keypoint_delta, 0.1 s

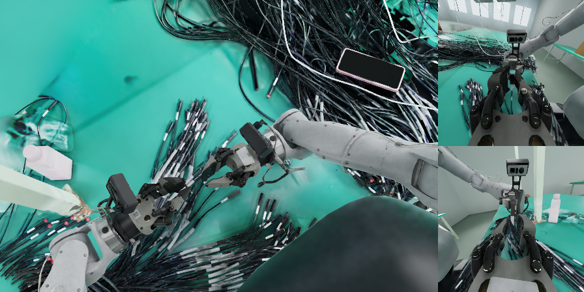R -25 815 164, -84 -26 -48, -53 17 83, 18. L -70 789 143, 83 -7 56, 54 -18 -82, 9. Camera 1018, 0 96 28, 100 0 0

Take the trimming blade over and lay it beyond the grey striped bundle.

R534491502476541517484550529 L483499499485526525492525507
